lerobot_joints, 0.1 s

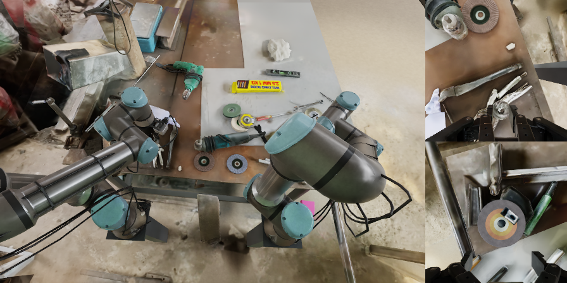R joints 48 -90 128 -129 -90 -23, 390 -507 81, 0 -1 -100, 33 94 -1, 87. L joints 52 -110 134 -115 -90 -104, 330 241 137, 0 0 -100, -91 41 0, 28. Camera -135 -33 1038, 46 1 -89, 4 -100 1
{"right_j1.pos": 48.0, "right_j2.pos": -89.9, "right_j3.pos": 128.3, "right_j4.pos": -128.6, "right_j5.pos": -90.3, "right_j6.pos": -22.9, "right_grip.pos": 99, "left_j1.pos": 51.9, "left_j2.pos": -109.6, "left_j3.pos": 134.3, "left_j4.pos": -115.0, "left_j5.pos": -89.9, "left_j6.pos": -103.9, "left_grip.pos": 32}

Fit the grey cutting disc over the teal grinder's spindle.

{"right_j1.pos": 47.9, "right_j2.pos": -87.4, "right_j3.pos": 130.4, "right_j4.pos": -133.2, "right_j5.pos": -90.3, "right_j6.pos": -23.0, "right_grip.pos": 100, "left_j1.pos": 51.9, "left_j2.pos": -109.6, "left_j3.pos": 134.3, "left_j4.pos": -115.0, "left_j5.pos": -89.9, "left_j6.pos": -103.9, "left_grip.pos": 0}
